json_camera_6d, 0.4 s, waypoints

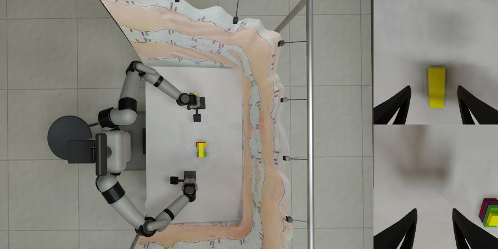R 20 310 1885, 2 1 100, -1 -100 1, 44. L 55 -116 1926, 1 8 100, -100 6 0, 58. Camera 1991, -1 -1 -100
{"right": {"position": [0.020, 0.310, 1.885], "rotation": [-1.000, 0.014, 0.022, -0.014, -1.000, 0.007], "gripper": 0.044}, "left": {"position": [0.055, -0.116, 1.926], "rotation": [0.056, 0.995, -0.083, -0.998, 0.056, 0.003], "gripper": 0.058}}

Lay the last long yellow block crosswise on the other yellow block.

{"right": {"position": [0.019, 0.310, 1.885], "rotation": [-1.000, 0.013, 0.021, -0.013, -1.000, 0.007], "gripper": 0.044}, "left": {"position": [0.052, -0.148, 1.934], "rotation": [0.056, 0.998, -0.013, -0.998, 0.056, 0.001], "gripper": 0.059}}
